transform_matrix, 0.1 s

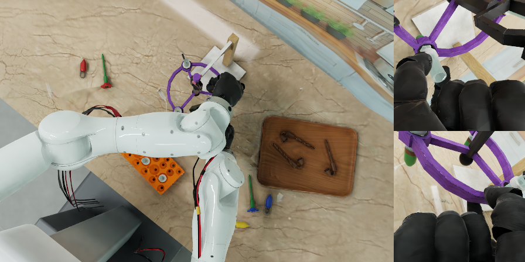R 532 -60 102, 70 71 0, 0 0 100, 12, tips -22 -121 185, -6 -145 193, -24 -119 109, -11 -114 98, 0 -120 88. L 584 -54 145, -4 13 -99, 97 26 0, 14, tips -35 141 198, -28 155 190, -32 128 106, -16 126 95, -5 130 83. Camera 352 -123 1292, 9 6 -99, 61 -79 0
right matrix: -0.713 0.002 0.701 0.532 0.701 0.000 0.713 -0.060 0.002 1.000 -0.001 0.102; gripper: 0.012; thumb: -0.022 -0.121 0.185; index: -0.006 -0.145 0.193; middle: -0.024 -0.119 0.109; ring: -0.011 -0.114 0.098; little: 0.000 -0.120 0.088
left matrix: -0.259 0.965 -0.037 0.584 0.956 0.261 0.134 -0.054 0.139 -0.001 -0.990 0.145; gripper: 0.014; thumb: -0.035 0.141 0.198; index: -0.028 0.155 0.190; middle: -0.032 0.128 0.106; ring: -0.016 0.126 0.095; little: -0.005 0.130 0.083

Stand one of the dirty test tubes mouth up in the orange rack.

right matrix: -0.712 0.005 0.702 0.532 0.702 0.004 0.712 -0.061 0.001 1.000 -0.006 0.100; gripper: 0.000; index: -0.007 -0.145 0.193
left matrix: -0.258 0.966 -0.031 0.586 0.956 0.259 0.135 -0.054 0.139 0.005 -0.990 0.155; gripper: 0.000; index: -0.028 0.155 0.191
